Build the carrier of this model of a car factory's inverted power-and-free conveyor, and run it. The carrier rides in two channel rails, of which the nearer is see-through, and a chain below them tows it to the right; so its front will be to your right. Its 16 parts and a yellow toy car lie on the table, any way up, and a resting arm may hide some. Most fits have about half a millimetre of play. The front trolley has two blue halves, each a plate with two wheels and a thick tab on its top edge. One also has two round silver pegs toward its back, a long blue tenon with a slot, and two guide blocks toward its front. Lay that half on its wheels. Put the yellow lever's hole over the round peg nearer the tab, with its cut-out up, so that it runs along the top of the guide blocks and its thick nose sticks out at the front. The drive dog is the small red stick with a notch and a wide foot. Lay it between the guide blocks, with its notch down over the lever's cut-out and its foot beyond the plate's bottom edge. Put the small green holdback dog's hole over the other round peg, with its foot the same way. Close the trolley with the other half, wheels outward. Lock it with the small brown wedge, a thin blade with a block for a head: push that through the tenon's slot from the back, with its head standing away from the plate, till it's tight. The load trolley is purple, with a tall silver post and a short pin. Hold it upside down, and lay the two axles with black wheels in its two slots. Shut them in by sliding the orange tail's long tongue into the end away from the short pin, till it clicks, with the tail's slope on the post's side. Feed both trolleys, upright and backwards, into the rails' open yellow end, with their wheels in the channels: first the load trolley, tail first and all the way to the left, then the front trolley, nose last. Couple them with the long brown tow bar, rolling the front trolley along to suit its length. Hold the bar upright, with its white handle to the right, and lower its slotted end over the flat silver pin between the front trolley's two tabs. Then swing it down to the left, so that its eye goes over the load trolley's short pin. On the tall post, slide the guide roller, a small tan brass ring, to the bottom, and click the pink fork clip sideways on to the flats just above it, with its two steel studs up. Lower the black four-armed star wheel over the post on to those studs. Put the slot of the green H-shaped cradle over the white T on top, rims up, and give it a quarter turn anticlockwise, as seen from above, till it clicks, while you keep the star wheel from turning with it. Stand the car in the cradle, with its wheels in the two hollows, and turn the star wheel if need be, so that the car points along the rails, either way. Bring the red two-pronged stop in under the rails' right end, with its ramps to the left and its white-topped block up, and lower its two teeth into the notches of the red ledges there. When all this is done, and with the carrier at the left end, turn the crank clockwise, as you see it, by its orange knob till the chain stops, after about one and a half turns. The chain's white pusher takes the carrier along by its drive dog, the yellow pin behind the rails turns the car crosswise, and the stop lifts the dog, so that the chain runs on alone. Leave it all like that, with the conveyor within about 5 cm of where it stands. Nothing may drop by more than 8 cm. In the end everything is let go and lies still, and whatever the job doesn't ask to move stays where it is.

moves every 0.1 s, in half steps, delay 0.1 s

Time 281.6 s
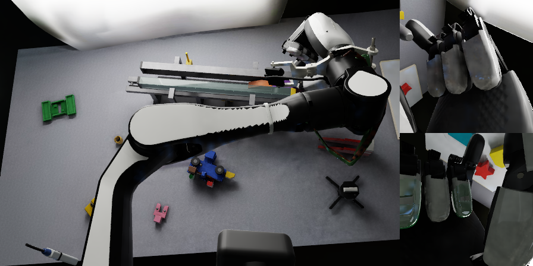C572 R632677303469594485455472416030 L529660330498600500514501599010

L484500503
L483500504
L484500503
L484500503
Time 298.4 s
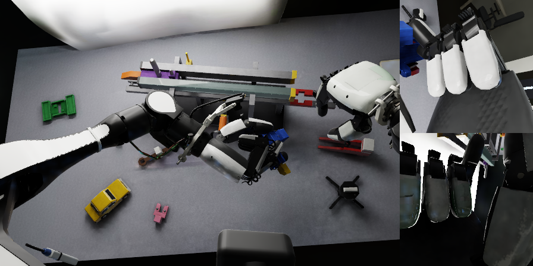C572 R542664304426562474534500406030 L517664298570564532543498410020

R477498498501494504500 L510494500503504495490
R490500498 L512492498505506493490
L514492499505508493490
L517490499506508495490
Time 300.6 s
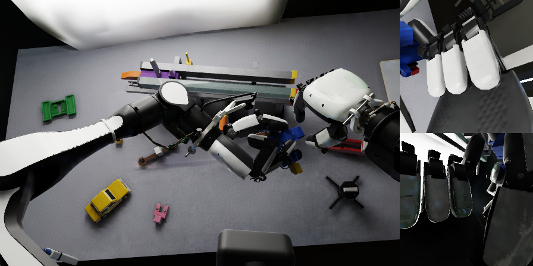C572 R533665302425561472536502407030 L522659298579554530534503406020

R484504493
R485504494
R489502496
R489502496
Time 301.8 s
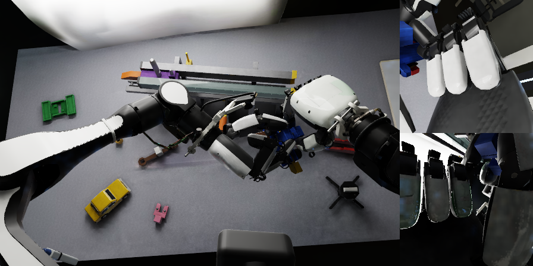C572 R528666299426561472536501407021 L522660298579554530534503406020

hold
hold
hold
L500498503500500500515
L501498502500500500515
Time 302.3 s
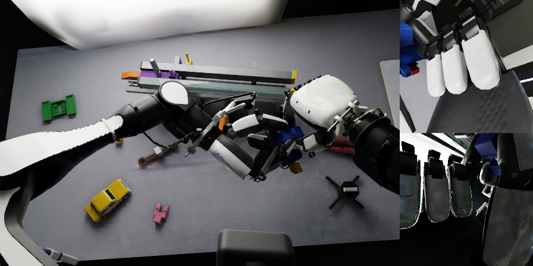C572 R528666299426561472536501407021 L522660298579554530534503406020

L500498500500500500512
L500500500500500500507
L498504501500500500506
L500504500500500500505
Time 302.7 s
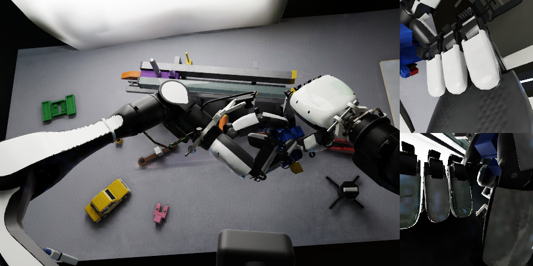C572 R528666299426562472536501407021 L522659298579553530534503406025

hold
L488494494
L476486489
L451468481
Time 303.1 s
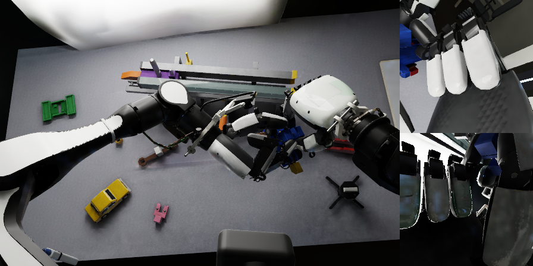C572 R528666299426562472536501407021 L521658297579553530533503406025

L433456477
L449466485
L476486496
L496498501
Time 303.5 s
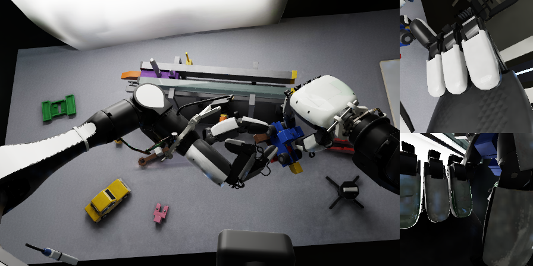C572 R528666299426562472536501407021 L512652294579553530534503406025

hold
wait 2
R517480505513498500490 L485504504490486498500
R532460510523494499490 L471506508481474492500
R551452518531490493490 L457512507477468493500
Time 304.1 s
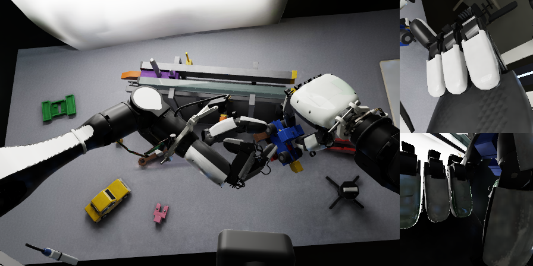C572 R529663300427563474539507408021 L510652295578552533541496409025

R557452526534488491490 L454514507477466493500
R556458527532484489490 L454512507477466493500
R550466526531482488490 L455512505475466492500
R546474527529480484490 L458510506475466492500
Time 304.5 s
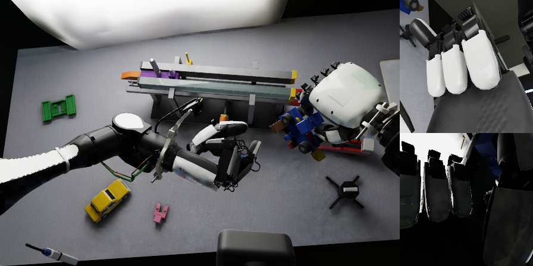C572 R538655304435574480552523418021 L502654296573553542560479423025

R540476527527478483490 L458510503475468492500
R534482529525474483490 L458510503475468492500
R528486531522472482490 L457510504475468492500
R523494535519472482490 L458508503475468492508
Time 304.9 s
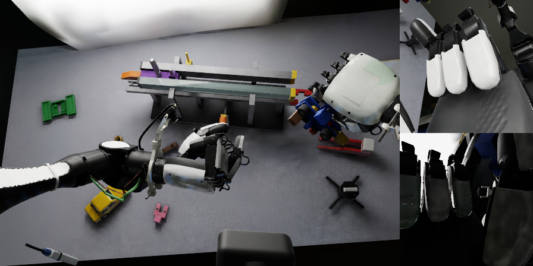C572 R545652309450585484569528434021 L494656298566556550574464443025

R519498536517470483490 L460508504477468491508
R516506539515468483490 L461508503477470491507
R517512543510466481490 L461508503474468490506
R514522548505466481490 L460508504476468489505
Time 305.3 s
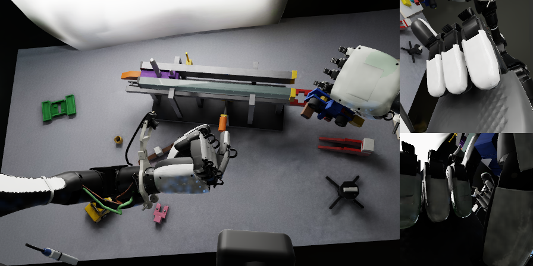C572 R549653315465592483585524454021 L486658299558561554581451468029

R506528552502466480490 L461508503477468491500
R497542554495466481490 L461508503477468491500
R492552553488466479490 L461506503477468491500
R485562554484468480490 L461506503478470489500
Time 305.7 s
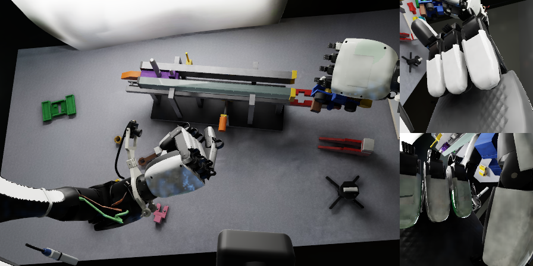C572 R551660324483595474596510473021 L479660301550566556582443495029

R476564553482472481490 L464506503480472491500
R475550539486480486490 L476504502485480494500
R478526520492490494490 L474504503485476494500
R485508507 L465506505480470491500
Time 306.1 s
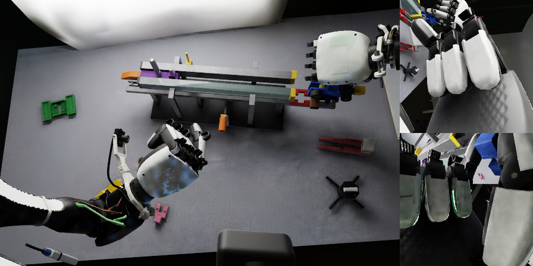C572 R548669331496593464599499486021 L473661301544570556577439516029

R494502502 L460506504477468491500
L460506504477468491500
L461504506478468489500
L462504508478468489500
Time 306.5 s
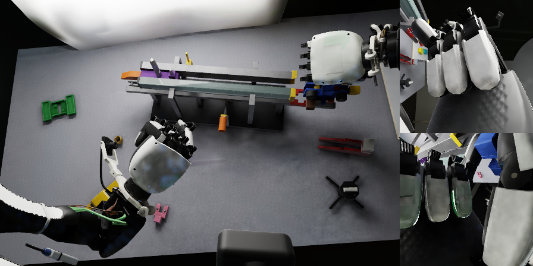C572 R548670331496593464599499487021 L465663303537577553566439543029

L462502508480468491500
L462504508478468492500
L461504506478468492500
L461504506480466491500
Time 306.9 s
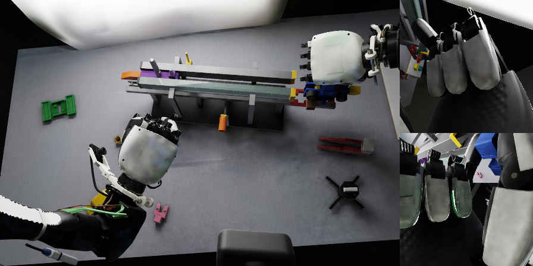C572 R548670331496593464599499487021 L457665304531582548550444566029

L462504508478466489500
L462504508477468491500
L459502507478468492500
L458502508478466492500
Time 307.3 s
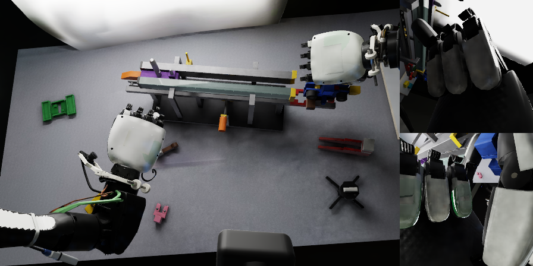C572 R548670331496593464599499487021 L450666305526588540529453583029

L461502509481470492500
L468500508487476493500
L472500507488480494500
L482500507492488496500
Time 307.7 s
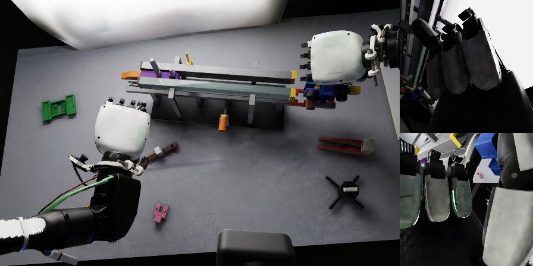C572 R548670331496593464599499487021 L444667306524591534511463592029

L485500507495490497500
L484500505493488498500
L483500504493488498500
L484500505495488497500
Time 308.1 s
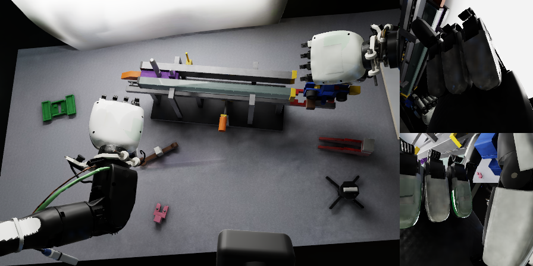C572 R548670331496593464599499487021 L441668307524592531504467594029

L481500505493488498500
L484500505495488497500
L491498505497492497500
L494498502
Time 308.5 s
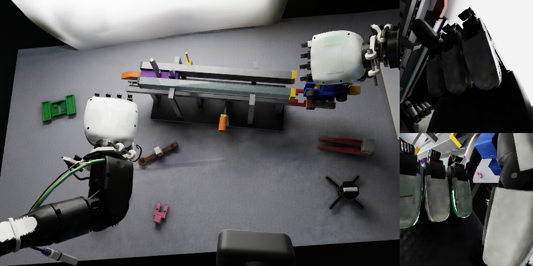C572 R548670331496593464599499487021 L439668307524593529496471596029

L497498503
L496498501
hold
L497500503
hold
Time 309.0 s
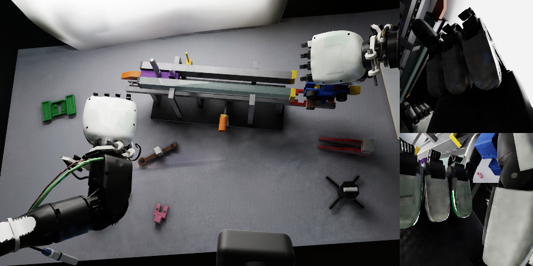C572 R548670331496593464599499487021 L439668307524593529496471596029

hold
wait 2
R496498501504502499490
R491494502506504498490
R487496500
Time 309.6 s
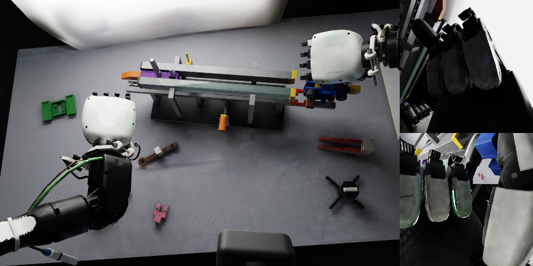C572 R548670332497594465599498485021 L439668307524593529496471596029

R484496500
R486498501
R484498503
R487498500
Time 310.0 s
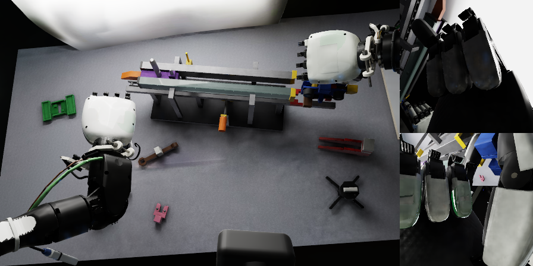C572 R546669332496594466599498484021 L439668307524593529496471596029

R486498501
R486498501
R484498503
R483498501
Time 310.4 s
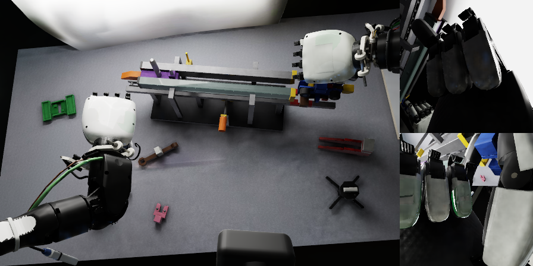C572 R544669332496594466599498484021 L439668307524593529496471596029

R481500502
R483500501
R483498501
R480498501
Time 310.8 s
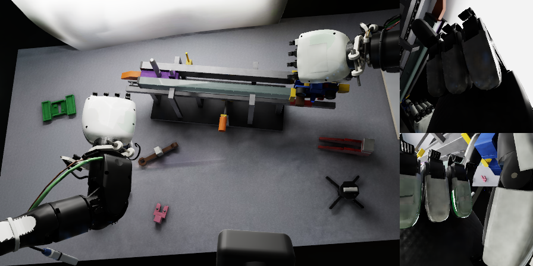C572 R542669332497594466599497483021 L439668307524593529496471596029

R477496501
R473496501
R467496501
R464494501501496504490
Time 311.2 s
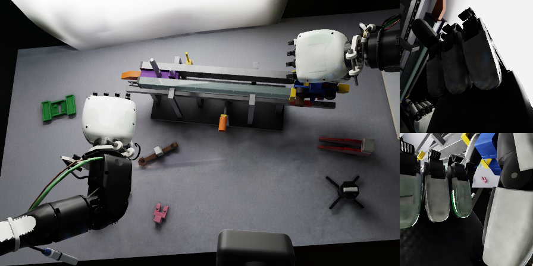C572 R542670333498594465598496482021 L439668307524593529496471596029

R459494500501496504490
R454494501499496506490
R452492501501494507490
R500500500500500500490
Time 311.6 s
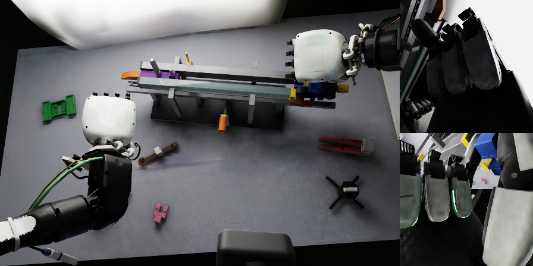C572 R542670333499594465598495482021 L439668307524593529496471596029

hold
R494498499
R494498499
R506500498
R514500499
R519500498
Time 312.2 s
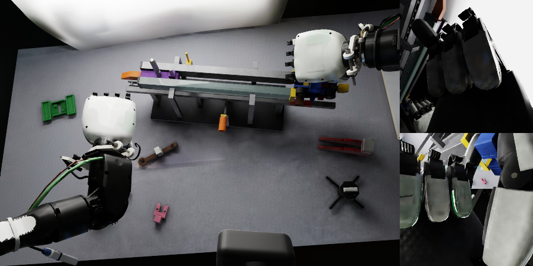C572 R542670333499594466598495483021 L439668307524593529496471596029

R519502498
R522502498
R519502498
R517500496
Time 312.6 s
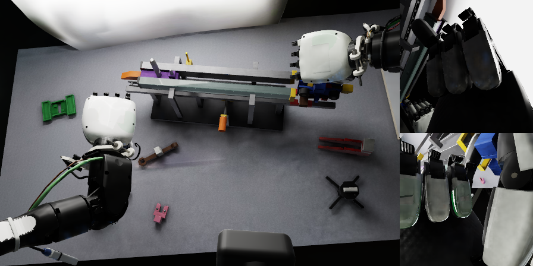C572 R545671333498594465598495483021 L439668307524593529496471596029

R517500496
R516500497
R510500500
R506500501
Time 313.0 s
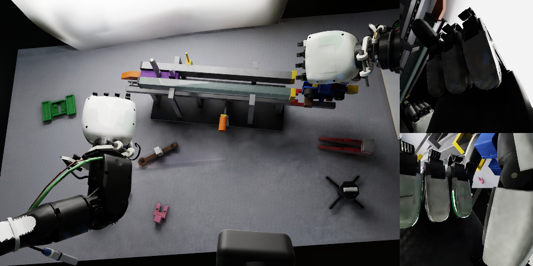C572 R547671332498594465598495482021 L439668307524593529496471596029

hold
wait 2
R502496493500496503490
R501492486501492507490
R504494489499496506490
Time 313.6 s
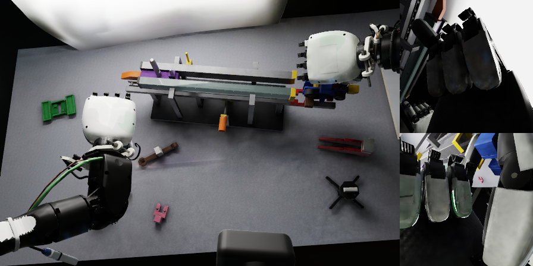C572 R547670331497594466599498485021 L439668307524593529496471596029

R506500495
hold
hold
hold
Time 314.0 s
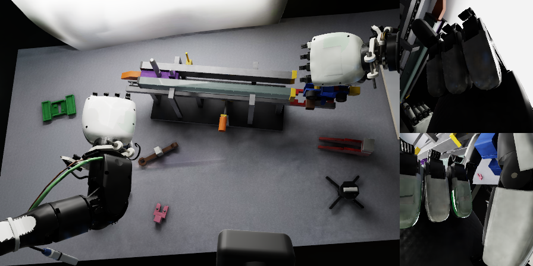C572 R548670331496594465599499485021 L439668307524593529496471596030

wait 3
R496500501
R491498502
R487498503
R484498503
R481498502
R480498501
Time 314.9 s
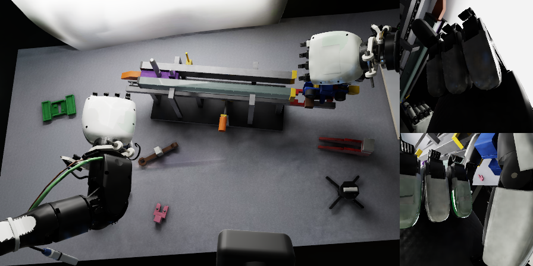C572 R547670331496594465599498484021 L439668307524593529496471596030

R481498502
R481498502
R481498502
R480498501
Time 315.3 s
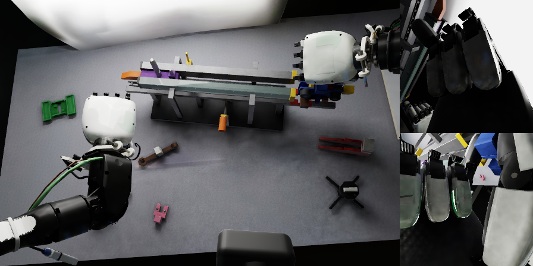C572 R544670332496594465599498484021 L439668307524593529496471596030

R480498501
R486498501
R486498501
R484498503
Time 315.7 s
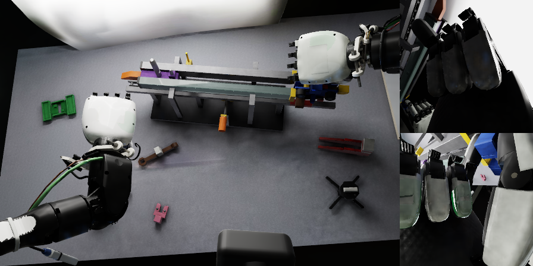C572 R542670332496594465599498485021 L439668307524593529496471596030

R481498502
R481498502
R480498501
R481498502
